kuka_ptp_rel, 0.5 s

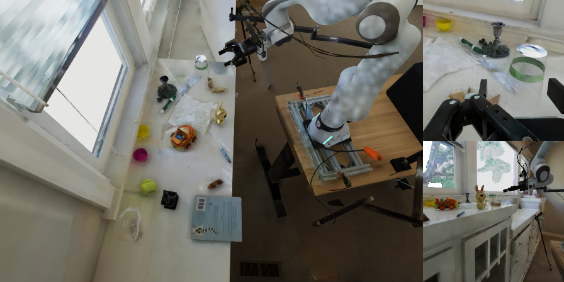R joints -24 0 -31 -139 100 119 39, 473 -357 109, 96 12 -27, 15 -99 8, 72. Camera 701 471 914, -9 -44 -89, -98 20 0

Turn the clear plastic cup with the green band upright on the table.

PTP_REL {A1 0.78, A2 -1.06, A3 0.89, A4 -0.52, A5 6.86, A6 3.87, A7 0.30}
GRIP(71.4)
